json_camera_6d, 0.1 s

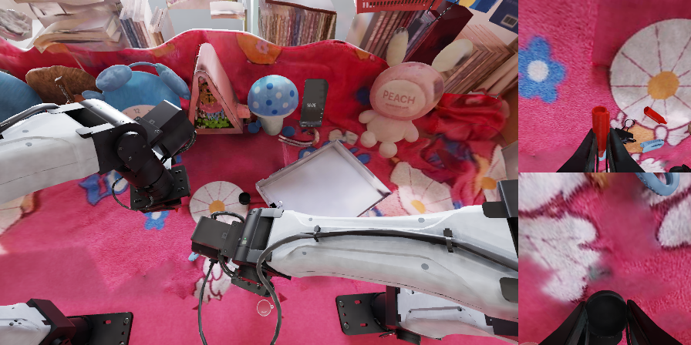R -8 208 492, -4 50 87, 35 -81 48, 30. L -183 67 486, 1 48 88, 96 -26 14, 10. Camera 547, 4 -50 -86
{"right": {"position": [-0.008, 0.208, 0.492], "rotation": [-0.937, -0.321, 0.136, 0.346, -0.807, 0.479], "gripper": 0.030}, "left": {"position": [-0.183, 0.067, 0.486], "rotation": [-0.293, -0.836, 0.464, 0.956, -0.260, 0.136], "gripper": 0.010}}

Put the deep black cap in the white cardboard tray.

{"right": {"position": [-0.009, 0.207, 0.490], "rotation": [-0.937, -0.324, 0.132, 0.346, -0.806, 0.479], "gripper": 0.000}, "left": {"position": [-0.183, 0.067, 0.486], "rotation": [-0.292, -0.836, 0.465, 0.956, -0.259, 0.135], "gripper": 0.000}}
